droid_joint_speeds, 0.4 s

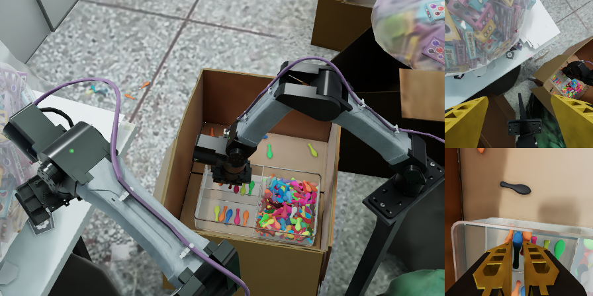R joints 41 142 79 -19 17 83, 353 -67 -142, 30 -13 -95, -67 -73 -11, 12. L joints 12 78 98 -83 7 10, 277 349 303, 46 -2 -89, 0 -100 2, 93. Camera -279 463 1094, 47 -38 -80, -63 -78 0

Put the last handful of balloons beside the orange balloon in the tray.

[0.03, -0.21, -0.04, -0.25, 0.08, 0.05, 0.76, 0.00, 0.00, 0.00, 0.00, 0.00, 0.00, 0.00]
